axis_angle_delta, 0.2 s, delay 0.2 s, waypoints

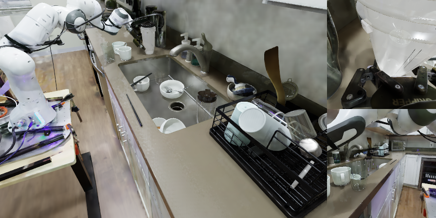R 737 259 43, 37 -71 -60, -89 -46 0, 80. Camera 298 -952 499, 33 71 -62, 91 -42 0

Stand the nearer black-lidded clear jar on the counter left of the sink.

position: 0.0 -0.2 0.1; rotation: -0.58 -0.43 -0.70 0.4; gripper: 8.8
